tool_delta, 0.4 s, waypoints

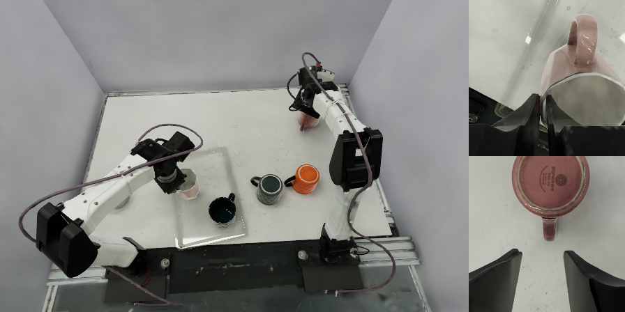R 267 770 651, 30 76 57, 86 4 -51, 43. L -204 774 340, -22 94 26, 75 -1 66, 5. Camera 919, -1 86 51, 100 1 0

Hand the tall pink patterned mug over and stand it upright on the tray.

R508507493495507497499 L506493501504505497495
